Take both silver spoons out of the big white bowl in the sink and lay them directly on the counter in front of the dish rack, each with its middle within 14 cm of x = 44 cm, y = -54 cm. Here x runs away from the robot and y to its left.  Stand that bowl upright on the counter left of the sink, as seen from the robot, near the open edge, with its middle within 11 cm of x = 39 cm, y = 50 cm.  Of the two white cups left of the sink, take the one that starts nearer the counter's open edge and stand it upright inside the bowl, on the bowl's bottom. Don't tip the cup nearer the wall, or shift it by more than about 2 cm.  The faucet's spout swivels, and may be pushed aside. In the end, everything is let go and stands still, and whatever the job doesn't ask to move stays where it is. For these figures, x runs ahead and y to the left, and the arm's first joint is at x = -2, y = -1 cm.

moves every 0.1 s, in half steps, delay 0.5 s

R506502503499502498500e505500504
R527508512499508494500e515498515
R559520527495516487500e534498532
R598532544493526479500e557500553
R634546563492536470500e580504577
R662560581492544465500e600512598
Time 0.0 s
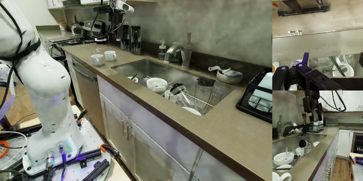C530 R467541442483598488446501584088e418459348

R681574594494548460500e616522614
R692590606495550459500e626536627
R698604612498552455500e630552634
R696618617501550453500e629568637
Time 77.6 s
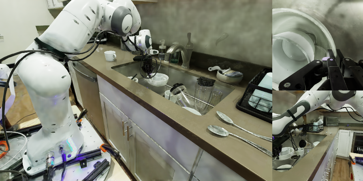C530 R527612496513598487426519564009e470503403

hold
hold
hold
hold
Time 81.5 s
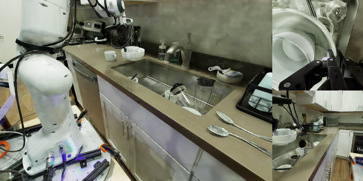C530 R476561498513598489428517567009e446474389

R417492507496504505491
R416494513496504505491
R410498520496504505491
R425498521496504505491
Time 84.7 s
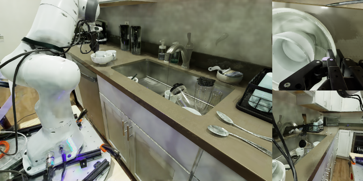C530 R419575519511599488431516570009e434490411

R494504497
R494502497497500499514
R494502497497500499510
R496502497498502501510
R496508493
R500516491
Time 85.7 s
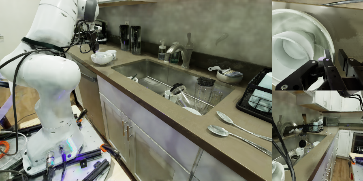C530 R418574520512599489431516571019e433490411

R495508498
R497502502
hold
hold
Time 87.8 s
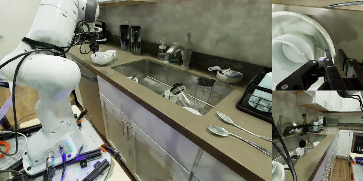C530 R418575520510599488432516571019e433491411

R496390497495496498530
R498430497496496500540
R501466497496496500539
R500494500496496500529
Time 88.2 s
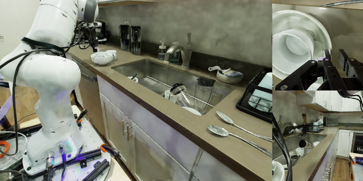C530 R417563521511599489432515572031e431491411

R501506497493496499521
R501506497493496499512
R500504500495496498500
hold
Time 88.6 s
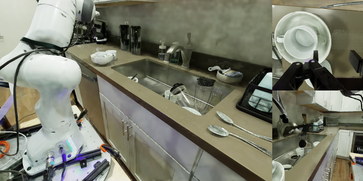C530 R416548521511599490432515572068e429491412

hold
hold
R504498500
R504498500
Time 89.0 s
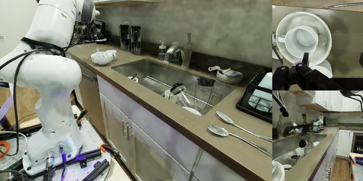C530 R416549521511599488432516571088e428491412

R503498498
hold
hold
hold
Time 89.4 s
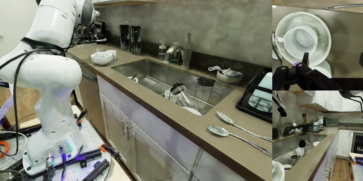C530 R416549521511599487431517570088e427493414

hold
hold
hold
hold
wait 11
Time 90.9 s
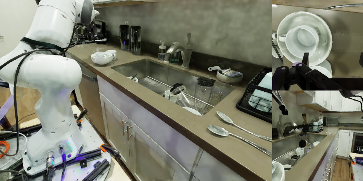C530 R416549521512598487431518570088e427493413

done
